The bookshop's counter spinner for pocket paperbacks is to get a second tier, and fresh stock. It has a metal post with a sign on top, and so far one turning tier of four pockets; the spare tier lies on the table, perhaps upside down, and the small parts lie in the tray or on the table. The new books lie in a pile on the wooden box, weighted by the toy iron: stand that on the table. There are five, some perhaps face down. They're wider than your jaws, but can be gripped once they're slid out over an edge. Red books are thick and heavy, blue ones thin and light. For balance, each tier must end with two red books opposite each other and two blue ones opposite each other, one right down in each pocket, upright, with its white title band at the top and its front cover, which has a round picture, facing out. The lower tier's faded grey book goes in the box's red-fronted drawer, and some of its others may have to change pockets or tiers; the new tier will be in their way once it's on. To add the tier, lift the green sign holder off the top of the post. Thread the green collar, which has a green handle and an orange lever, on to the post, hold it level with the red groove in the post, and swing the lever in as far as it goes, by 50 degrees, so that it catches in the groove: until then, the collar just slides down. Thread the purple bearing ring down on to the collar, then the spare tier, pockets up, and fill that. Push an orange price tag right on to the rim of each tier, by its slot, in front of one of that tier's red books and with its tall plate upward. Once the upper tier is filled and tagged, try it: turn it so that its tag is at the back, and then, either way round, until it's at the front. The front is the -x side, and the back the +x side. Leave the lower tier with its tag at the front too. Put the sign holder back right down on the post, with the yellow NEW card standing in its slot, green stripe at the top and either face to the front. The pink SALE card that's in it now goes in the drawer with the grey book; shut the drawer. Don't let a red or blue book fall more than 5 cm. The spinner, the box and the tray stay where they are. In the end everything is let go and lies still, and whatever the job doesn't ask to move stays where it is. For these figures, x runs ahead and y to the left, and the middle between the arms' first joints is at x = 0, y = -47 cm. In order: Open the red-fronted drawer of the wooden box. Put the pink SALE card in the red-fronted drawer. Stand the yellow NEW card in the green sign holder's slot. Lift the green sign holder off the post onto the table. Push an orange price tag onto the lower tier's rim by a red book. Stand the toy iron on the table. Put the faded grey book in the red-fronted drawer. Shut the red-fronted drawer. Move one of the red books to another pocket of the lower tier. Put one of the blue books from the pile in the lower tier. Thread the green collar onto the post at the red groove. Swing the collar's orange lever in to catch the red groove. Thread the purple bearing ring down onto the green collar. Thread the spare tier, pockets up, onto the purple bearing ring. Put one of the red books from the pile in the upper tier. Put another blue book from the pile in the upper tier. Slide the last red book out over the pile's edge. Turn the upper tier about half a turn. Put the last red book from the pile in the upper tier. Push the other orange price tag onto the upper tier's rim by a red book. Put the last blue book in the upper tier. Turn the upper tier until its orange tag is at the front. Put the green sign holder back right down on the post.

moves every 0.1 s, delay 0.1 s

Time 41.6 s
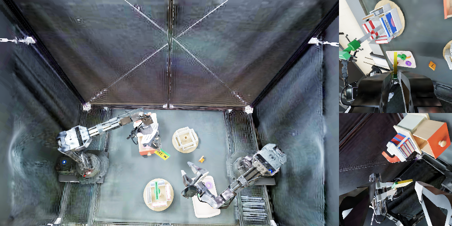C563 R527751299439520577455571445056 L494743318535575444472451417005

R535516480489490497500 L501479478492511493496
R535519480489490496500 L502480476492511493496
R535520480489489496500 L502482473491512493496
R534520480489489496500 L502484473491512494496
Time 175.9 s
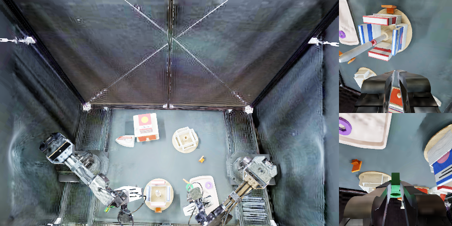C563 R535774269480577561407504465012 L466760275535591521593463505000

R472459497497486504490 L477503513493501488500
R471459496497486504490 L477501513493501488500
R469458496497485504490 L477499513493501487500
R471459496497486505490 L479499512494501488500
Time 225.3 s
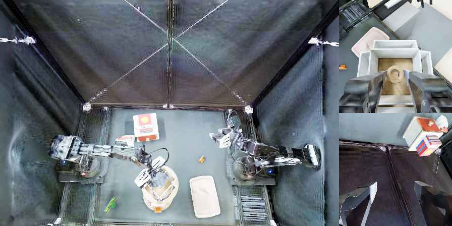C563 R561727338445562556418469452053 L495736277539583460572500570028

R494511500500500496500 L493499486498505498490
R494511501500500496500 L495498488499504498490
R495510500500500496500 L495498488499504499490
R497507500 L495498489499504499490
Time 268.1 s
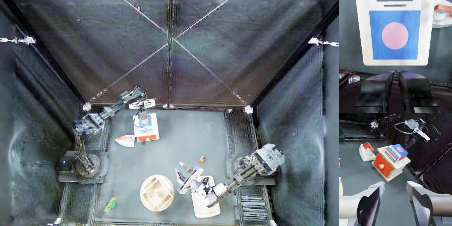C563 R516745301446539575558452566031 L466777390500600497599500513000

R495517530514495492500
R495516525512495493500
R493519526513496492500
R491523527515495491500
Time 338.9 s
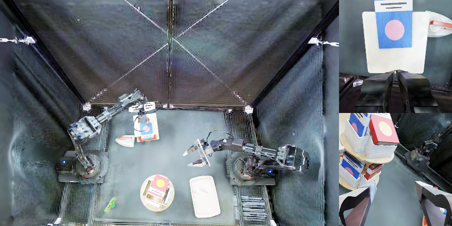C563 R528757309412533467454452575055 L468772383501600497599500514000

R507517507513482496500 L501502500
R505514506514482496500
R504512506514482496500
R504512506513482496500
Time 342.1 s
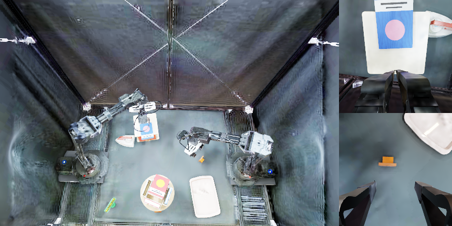C563 R550790327522594473433495426055 L468773383501600497599500514000

R511521498496501492500
R510521498496501492500
R509518497496501493500
R508516497496501494500
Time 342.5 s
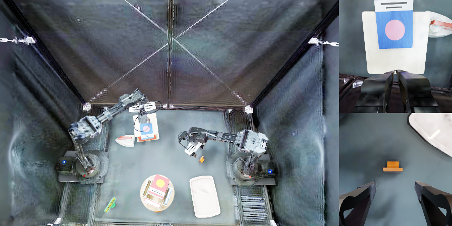C563 R552796327529591470432497427055 L468773383501600497599500514000

R507514497497501494500
R507513497497501495500
R507512497497501495500
R507512497497501495500
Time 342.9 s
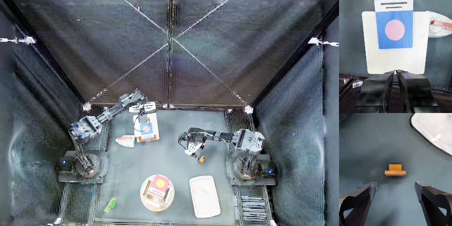C563 R554799327533589468431499428055 L468773383501600497599500514000

R506510497497501496500
R504508497498500496500
R503506497498500497500
R502505497
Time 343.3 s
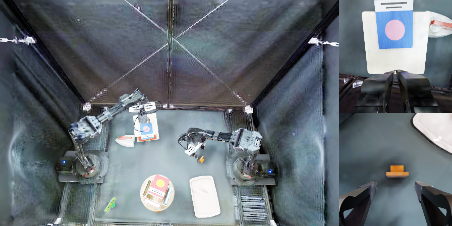C563 R555801327535588466431500428055 L468773383501600497599500514000

R502504497
R502504497
R502503497
R501502498
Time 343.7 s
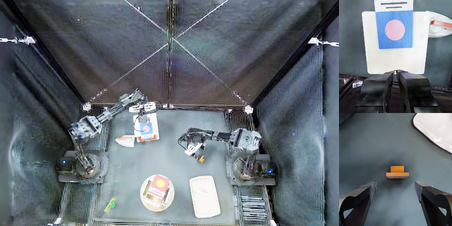C563 R555802327536587466430500428055 L468773383501600497599500514000

R501501498
hold
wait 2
L500496486500499495500
L501493471500497491500
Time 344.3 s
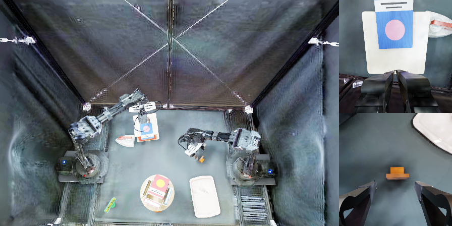C563 R556802326536586465430500428055 L468773382501600496599499514000

L501492475500498492500
L501491470500498491500
L498492465499496490500
L499489459499496488500
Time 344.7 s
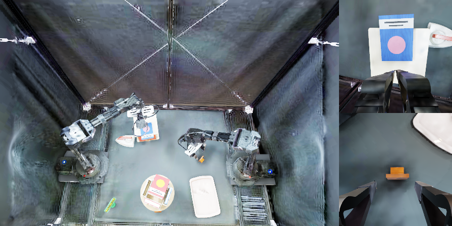C563 R556802326536586465430500428055 L468770373512599497598489516000

L499494470499497492500
L499495469499497491536
L497494465499496490536
L496491460499496488525
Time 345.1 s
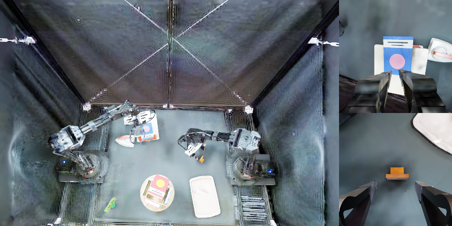C563 R556802326536586465430500428055 L468767362524597497595477520020

L498495470499497492506
L497496470498497492500
L497496466498496490500
L497493460498496488500
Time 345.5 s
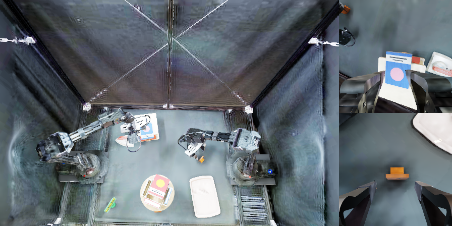C563 R556802326536586465430500428055 L467763351536593498591466523035

L498497470498498492500
L498498471498497492500
L497497467498496491500
L497495460498496489500
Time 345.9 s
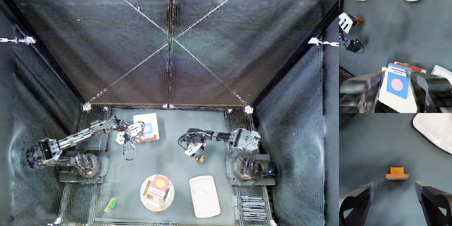C563 R556802326536586465430500428055 L467760340547588499585455526035

L499498471498498492500
L498499472498497492500
L498498469498495491500
L498495460498497489500
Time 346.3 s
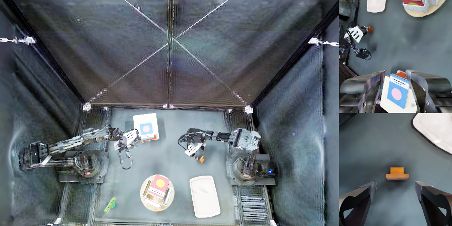C563 R556802326536586465430500428055 L466756329558581500578445530035

L499499472499499493500
L500500474499498493500
L500499471499496492500
L501499472500498493500
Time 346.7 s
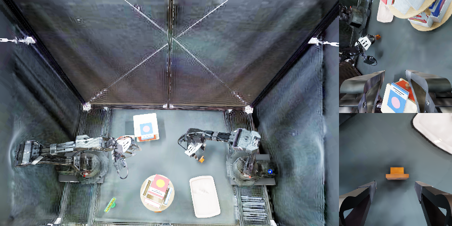C563 R556802326536586465430500428055 L465753318567574501569437534035

L501500472501500493500
L501500474500497492500
L502498468500498491500
L502498467501500491500
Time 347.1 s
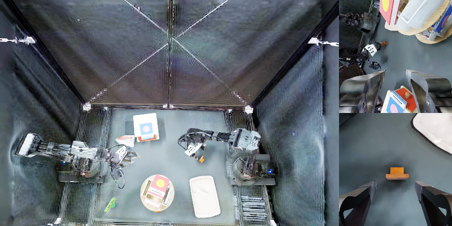C563 R556802326536586465430500428055 L465751308575566502560430538035

L503498468502499491500
L504498468502499491500
L505497464503499490500
L506498462503498490500
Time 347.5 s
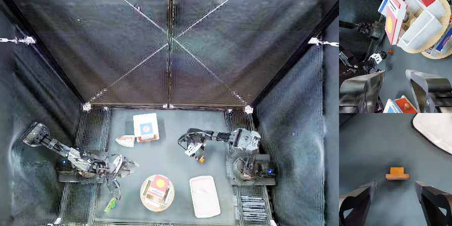C563 R556802326536586465430500428055 L465747296583556503550424542035

L505501473504499493500
L507499473504499492500
L511496470502497490500
L511496464502498490500
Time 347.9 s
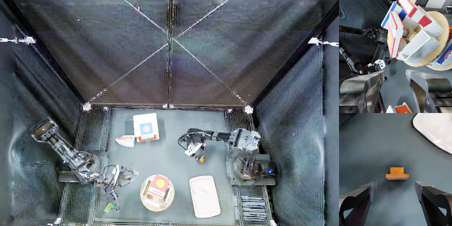C563 R556802326536586465430500428055 L467747286588548507541419543035

L509495473502499492500
L512497481501499492500
L516498485500499492500
L517499485501499493500
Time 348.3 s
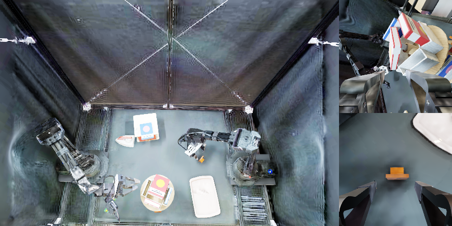C563 R556802326536586465430500428055 L470746278591540509532416543035

L514498487501499494500
L512499489501499495500
L510498490500500495500
L509499491500500496500
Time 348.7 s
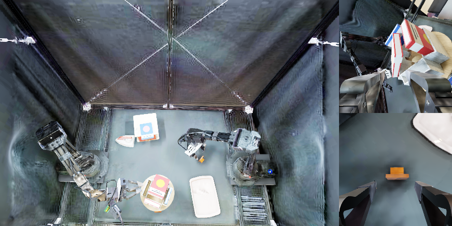C563 R556802326536586465430500428055 L474746274593534511527414543035

L509499491500500496500
L509499491500500496500
L508499492500499497500
L506499494
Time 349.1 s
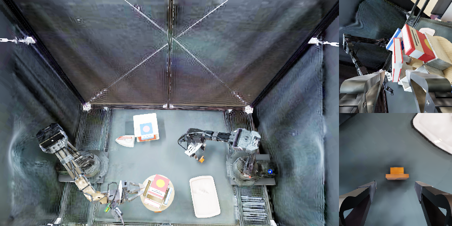C563 R556802326536586465430500428055 L476746272594531511523413543035

L504499495
L502498496
L502499497
L502499497
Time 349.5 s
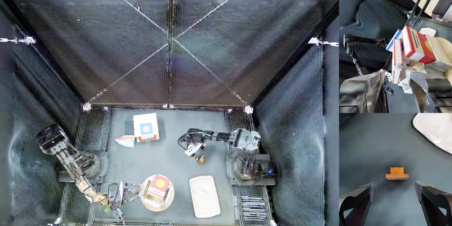C563 R556802326536586465430500428055 L477746272594531512523413543035

L502499497
L501499498
hold
hold
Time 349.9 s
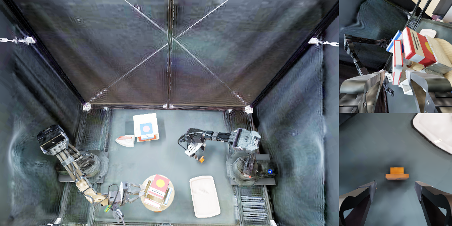C563 R556802326536586465430500428055 L477746271595530512522413543035

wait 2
L505502500
L510503501499500499500
L513503502
L513503504
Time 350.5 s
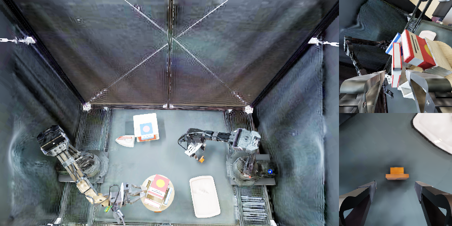C563 R556802326536586465430500428055 L479746270595529511522413544035

L509502504
L508502503
L509502504
L509502504
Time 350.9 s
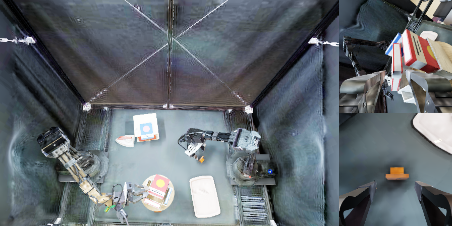C563 R556802326536586465430500428055 L482747271595529510522413544035

L509503504
L509503503501500500500
L506502503
L504501503
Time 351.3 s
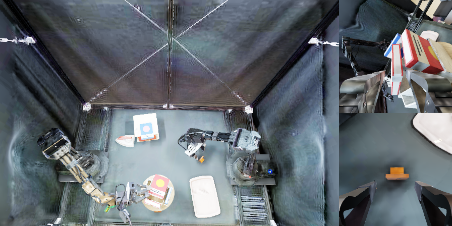C563 R556802326536586465430500428055 L485748271595529510522412543035

L502500503
L502500504
L501500503
L501500504
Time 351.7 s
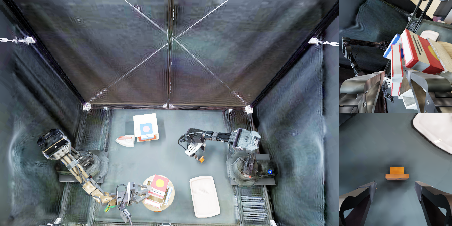C563 R556802326536586465430500428055 L485749271595529510522412543035

L501500503
L500500502
hold
hold
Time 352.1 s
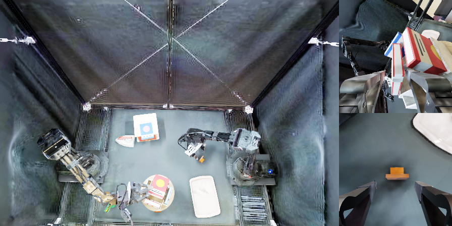C563 R556802326536586465430500428055 L485749272595529511521412543035

hold
L499500500500500501465
L500500500500500501465
L500499500500500500480
L500499500499500500483
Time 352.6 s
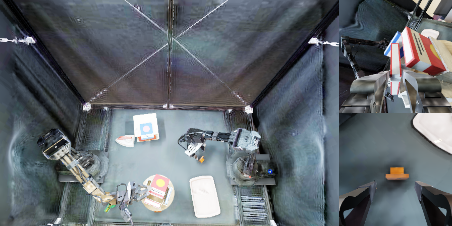C563 R556802326536586465430500428055 L485749272595529511522412543018

L500499500500500500483
L500499500500500500483
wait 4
L500495500499500500490
L500490500498500500490
L500484503494499500490
L500479506490498500490
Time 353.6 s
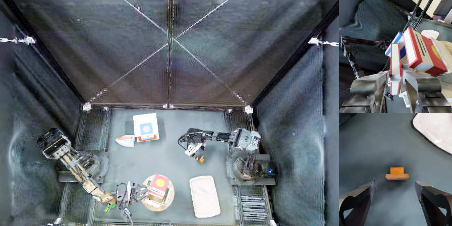C563 R556802326536586465430500428055 L485747272595530511523413545018

L502478508486498503490
L503480509484498506490
L505480509482498507490
L505480509480498508490
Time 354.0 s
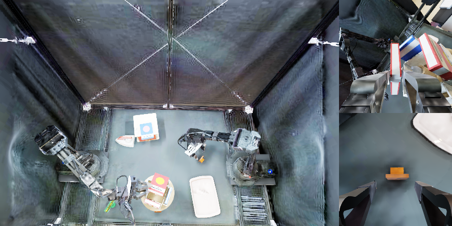C563 R556802326536586465430500428055 L485741274593537508525423558018

L505480509479498509490
L505479508479498509490
L506483508479498509490
L507486508479498509490
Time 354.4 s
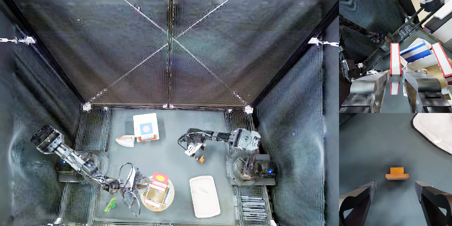C563 R556802326536586465430500428055 L487735278587549501531442575018

L508490508479498510490
L509492508479498510490
L509493508479498510490
L509497507481499510490
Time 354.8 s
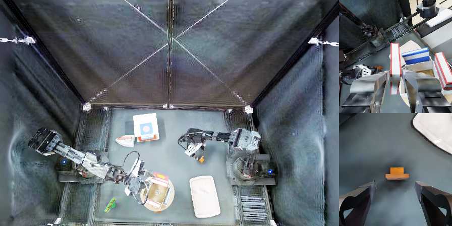C563 R556802326536586465430500428055 L489732282581558491535466587018

L508498504486499507490
L507498502488499506490
L507498501489500505490
L507499503489500506490
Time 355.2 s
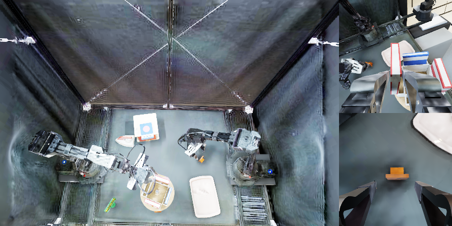C563 R556802326536586465430500428055 L491731284575564482536484592018

L507498503491499504490
L506500502493499503490
L505503500494500503490
L505503500496500502490
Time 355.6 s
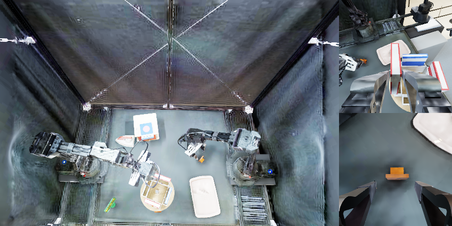C563 R556802326536586465430500428055 L492731286572566477535495593018

L504501501
L504500499
L504500499
L504499499
